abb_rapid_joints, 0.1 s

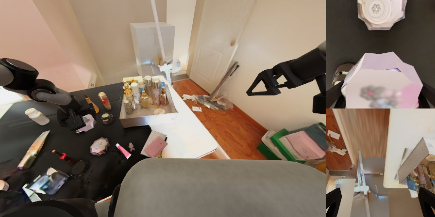R joints -67 114 -40 -143 -75 -59 4, 350 -250 313, 42 19 -89, -41 91 0, 89. L joints -98 75 -109 -82 -25 -50 -40, 341 412 126, 1 0 -100, -62 79 -1, 75. Torso joints 582. Base. Camera 62 60 508, 70 1 -71, 2 -100 1
T_ROB_R: MoveAbsJ [-67.1,113.6,-39.8,-143.1,-75.0,-59.3,3.9], vmax, fine, tool0;
T_ROB_R: g_MoveTo 89.2;
T_ROB_L: MoveAbsJ [-97.6,75.2,-108.5,-81.9,-25.3,-49.8,-40.1], vmax, fine, tool0;
T_ROB_L: g_MoveTo 75.4;
Set_torso [582.3];
Set_base [0.0,0.0,0.0];

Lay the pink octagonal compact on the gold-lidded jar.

T_ROB_L: MoveAbsJ [-97.7,75.2,-108.6,-82.4,-24.0,-49.8,-41.9], vmax, fine, tool0;
T_ROB_L: g_MoveTo 69.9;
